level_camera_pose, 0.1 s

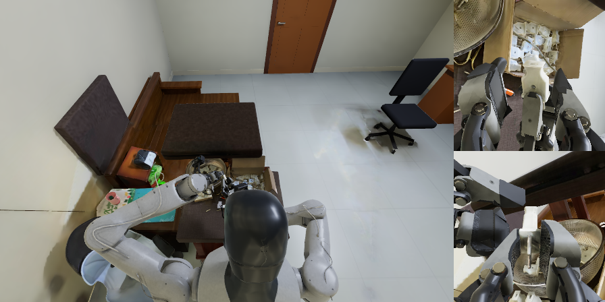R -26 865 566, -41 -30 86, 75 42 51, 18. L -55 841 580, 42 62 66, 78 -62 7, 41. Camera 1078, -1 75 66, 100 2 0
R493716391459470586575542551018 L486710395542562566578438507041

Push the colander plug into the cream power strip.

R491715391455463581577531556002 L483705392543568559577438515041
